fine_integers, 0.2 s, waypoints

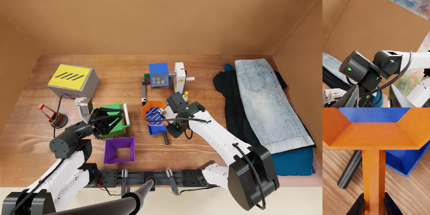R 205 -111 92, 10 19 -98, 71 -70 -6, 16. L 179 92 315, 27 -92 29, -86 -9 50, 32. Camera -48 -50 805, 46 0 -89, 0 -100 0
20496,-11078,9221,-27627,-11537,-2519,1572,17932,9250,31480,12711,-4850,11119,3158

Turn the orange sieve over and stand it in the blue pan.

20431,-12215,8840,-28368,-11214,-2512,0,17924,9242,31465,12713,-4854,11115,3184
